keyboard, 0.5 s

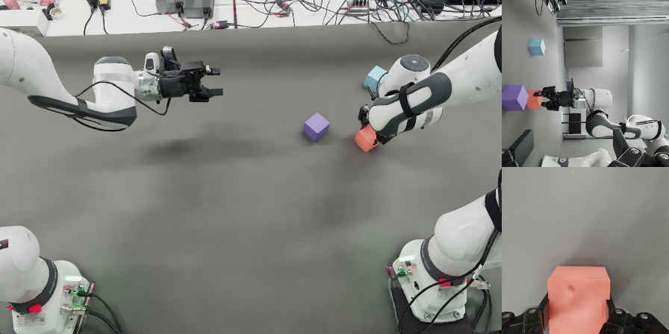R 394 993 612, -1 100 0, 56 1 -83, 56. L -87 776 662, 100 0 6, 0 -100 0, 85. Camera 1033, 0 89 45, 100 0 0

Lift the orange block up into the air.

R> a27 r78 w4 k2 e2 j6 x41
